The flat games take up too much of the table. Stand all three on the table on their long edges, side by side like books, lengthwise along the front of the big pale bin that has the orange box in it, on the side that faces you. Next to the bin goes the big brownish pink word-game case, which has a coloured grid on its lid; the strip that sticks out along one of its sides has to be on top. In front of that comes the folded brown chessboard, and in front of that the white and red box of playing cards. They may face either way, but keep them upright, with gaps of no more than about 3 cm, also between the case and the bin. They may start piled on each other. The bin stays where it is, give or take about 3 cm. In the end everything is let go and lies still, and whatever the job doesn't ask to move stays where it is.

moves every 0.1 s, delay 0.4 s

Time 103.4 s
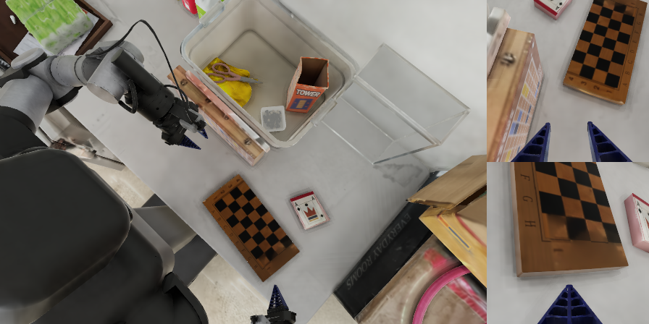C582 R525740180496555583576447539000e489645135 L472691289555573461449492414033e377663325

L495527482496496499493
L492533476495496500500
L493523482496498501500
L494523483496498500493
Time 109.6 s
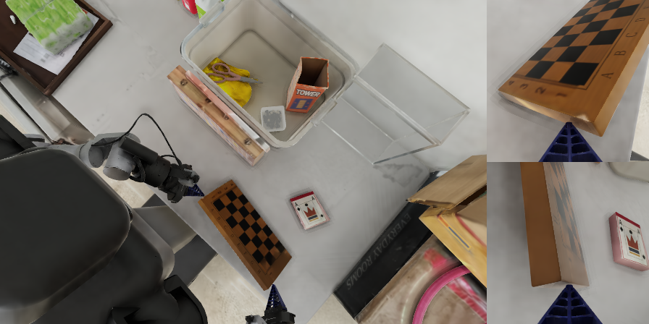C582 R522726185498557582576447539000e486626129 L467729253569562462471476407000e355682278

R494496507 L505492495498501498500
R494496507 L505492495498501498500
R494496507 L505493495
R494496507 L504493495
R494496507 L504493495
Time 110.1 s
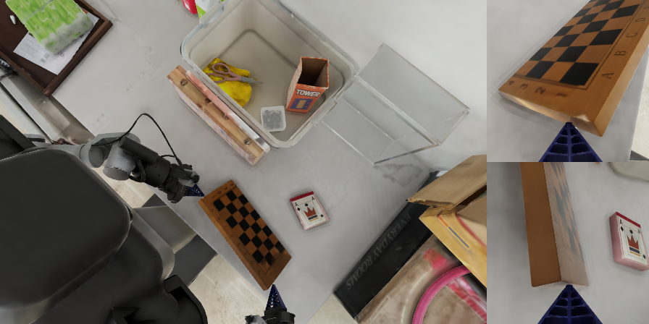C582 R522726185498558582576448539000e486626129 L467729253569562462471476407000e355682278

R494496507 L504493494
R494496507 L504493494
R494496507 L504493495
R495494508 L505492496
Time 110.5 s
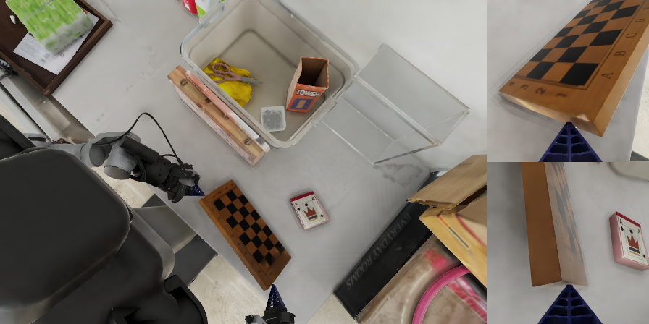C582 R522726185498558582576448539000e486626129 L468728254569562462470476407000e356682279

R496493509 L506491496
R499491512 L509488499
R501490513501499501500 L512486500
R503489514498499505500 L515483502498500497500
R503489515496498510500 L516483503498500497500
R504490516495498511500 L516484504
R504491516495498510500 L516485503
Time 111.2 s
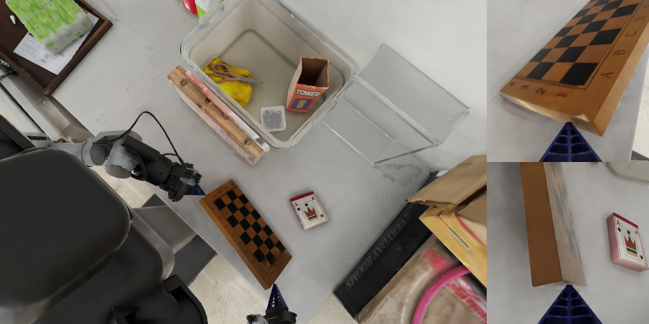C582 R524724186498558582576448539000e487625130 L469728254568562462470476408000e357683280

R503491516495498510500 L516487503497500501500
R504491516495498511500 L516487504495500503500
R504492517495498511500 L516488504493500505500
R504492517496498511500 L516489504492500506500
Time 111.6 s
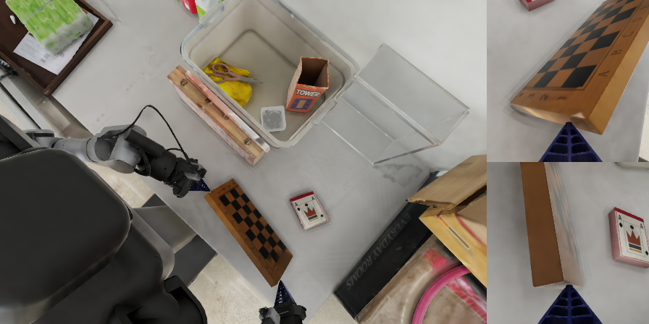C582 R528722189492564576582461542000e496617133 L473724258569562462470476408000e362684283

R504493517496499511500 L516490504491501507500
R504493517495499511500 L516491505491501507500
R504494517495498511500 L517492505492500508500
R505494518496498511500 L517492505492500508500
